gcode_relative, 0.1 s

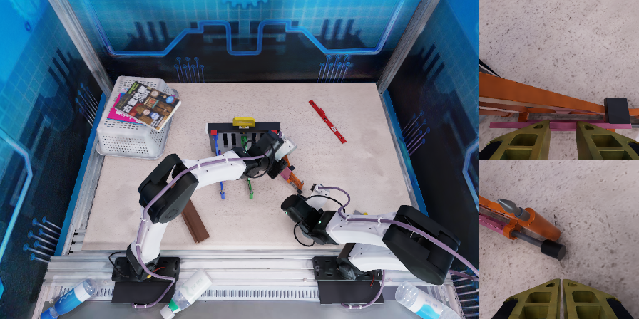R 217 -186 28, 73 -3 -69, -40 -83 -39, 0. L 338 -117 89, 42 -53 -74, -78 -62 -1, 17. Camera -151 12 970, 49 1 -87, 0 -100 -1

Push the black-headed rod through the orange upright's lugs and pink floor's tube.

T1 G91 G1 X1.3 Y0.8 Z-3.1 A-0.2 B0.2 C0.2 S0.0
T2 G91 G1 X0.0 Y0.0 Z0.0 A0.0 B0.0 C0.0 S1.7
